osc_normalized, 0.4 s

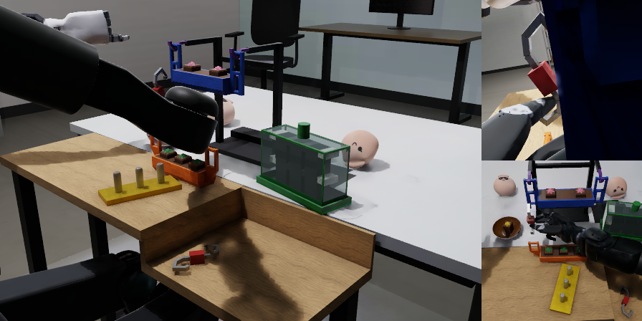R 528 114 148, -2 100 -2, 98 2 -17, 4, tips -4 100 166, -3 126 180, -15 93 120, -33 96 122, -55 97 119. L 530 294 282, 89 43 -16, 44 -90 1, 42, tips -1 106 160, -1 171 167, 8 104 106, 27 105 107, 46 109 110. Camera -155 -801 418, 67 66 -34, 70 -72 -1

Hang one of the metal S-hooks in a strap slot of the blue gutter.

[0.040, -0.006, 0.002, 0.000, 0.000, 0.000, 1.00, 0.000, 0.000, 0.000, 0.000, 0.000, 0.000, 0.000, 0.000, 0.000, 0.000, 0.000, 0.000, 0.000, 0.000, 0.000, 0.000, 0.000, 0.000, 0.000, 0.000, 0.000, -0.04, 0.000, 0.000, 0.000, 0.000, 0.000, 0.000, 0.000, 0.000, 0.000, 0.000, 0.000, 0.000, 0.000, 0.000, 0.000]
